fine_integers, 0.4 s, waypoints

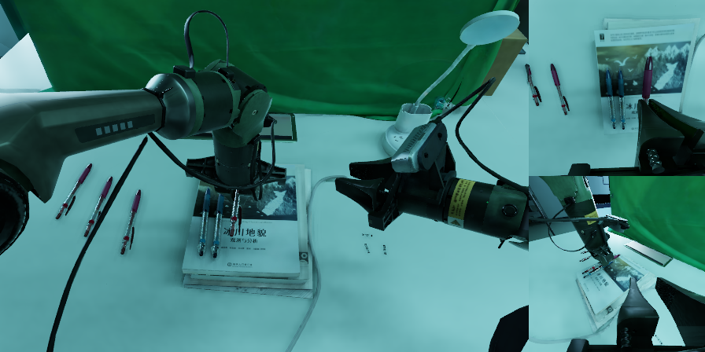R 333 -84 171, 57 73 -37, 78 -62 -2, 35. L 349 86 100, 18 2 -98, -4 -100 -3, 8. Camera 5 53 518, 68 -2 -73, 2 -100 4
33253,-8390,17133,-20345,-9657,-13706,3547,34878,8566,10018,-31045,738,-2833,804

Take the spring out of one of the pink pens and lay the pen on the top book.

33449,-8763,17024,-20582,-9709,-13605,3630,34509,8690,7876,-31107,-21,-2467,0
